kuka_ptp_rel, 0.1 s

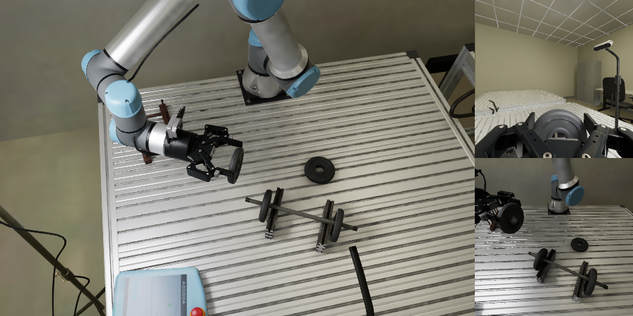R joints 22 -65 96 -31 -38 -1, 448 -197 258, 50 87 0, 87 -50 0, 85. Camera 997 -316 1126, -53 12 -84, 22 98 0

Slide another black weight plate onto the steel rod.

PTP_REL {A1 -0.04, A2 0.99, A3 0.46, A4 -1.55, A5 -0.02, A6 0.02}
GRIP(75.3)
